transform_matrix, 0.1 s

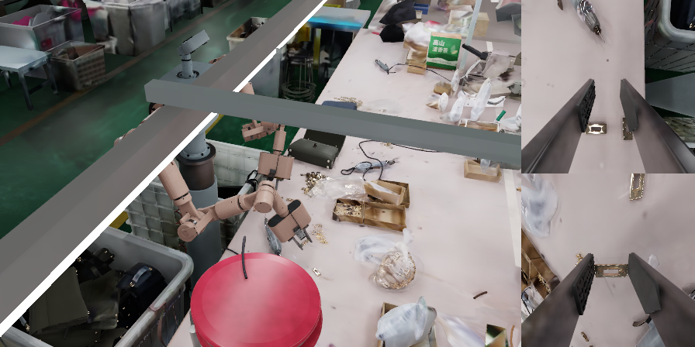R 581 -244 65, 40 25 -88, -59 -67 -45, 38. L 356 4 62, 0 -48 -88, -100 -3 1, 30. Camera 872 -1534 1286, -28 78 -56, 94 34 0
right matrix: 0.702 -0.587 0.402 0.581 -0.701 -0.670 0.245 -0.244 0.126 -0.454 -0.882 0.065; gripper: 0.038
left matrix: 0.037 -0.999 0.004 0.356 -0.876 -0.034 -0.480 0.004 0.480 0.014 -0.877 0.062; gripper: 0.030

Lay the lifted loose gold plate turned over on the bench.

right matrix: 0.742 -0.533 0.407 0.571 -0.666 -0.657 0.353 -0.238 0.079 -0.533 -0.843 0.068; gripper: 0.032
left matrix: 0.043 -0.999 0.011 0.365 -0.830 -0.042 -0.555 -0.003 0.555 0.015 -0.831 0.066; gripper: 0.031
